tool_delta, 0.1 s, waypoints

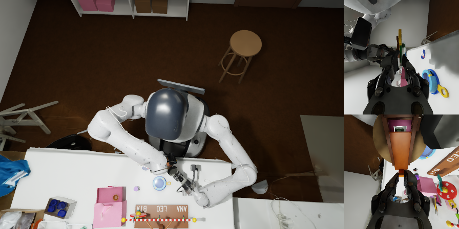R -107 1187 66, -16 99 -2, 28 3 -96, 13. L -9 1212 55, -73 -6 68, -1 100 7, 6. Camera 1340, 0 95 32, 100 0 0

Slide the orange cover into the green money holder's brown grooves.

R506500499500500500487 L500500500500501500494
